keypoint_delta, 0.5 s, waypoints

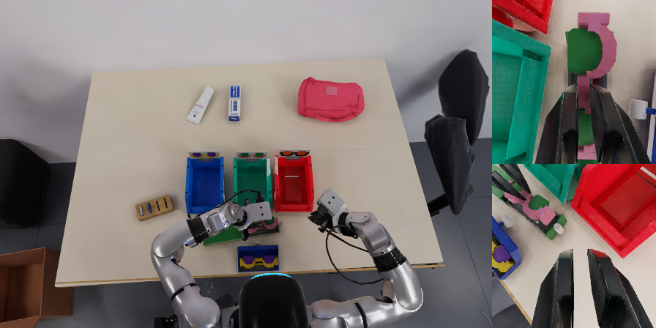R 188 900 240, -62 72 33, 63 20 75, 11. L 40 971 241, 55 83 8, 15 -1 -99, 9. Camera 1035, 0 91 41, 100 0 0

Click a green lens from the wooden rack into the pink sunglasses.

R500500500503501503497499497 L498513500496502509499502492
